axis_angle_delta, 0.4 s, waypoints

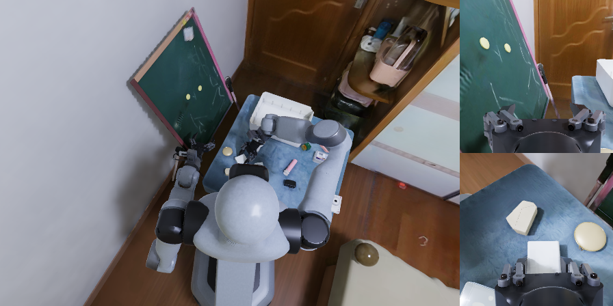R 454 2 20, -25 43 -87, 86 50 1, 52. L 539 202 125, 95 -16 -28, -16 -99 0, 90. Camera -164 29 1289, 46 3 -89, 7 -100 1

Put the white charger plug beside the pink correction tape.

right position: 0.0 0.0 0.0; rotation: -0.23 0.41 -0.88 0.5; gripper: 1.2
